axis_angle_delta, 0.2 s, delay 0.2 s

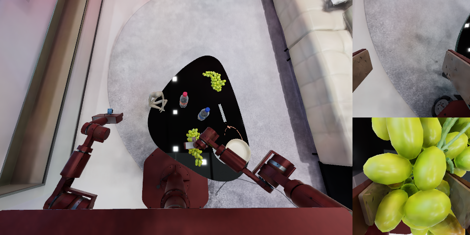R 288 -130 103, 0 -1 -100, 8 -100 1, 51. L 494 408 195, 48 1 -88, 1 -100 -1, 74. Base. Head 0 76. Camera 271 -1 995, 25 -1 -97, 0 -100 1

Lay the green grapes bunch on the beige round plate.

right position: -1.0 -8.0 5.0; rotation: -0.01 0.02 1.00 13.2; gripper: 1.0
left position: 0.0 0.0 0.0
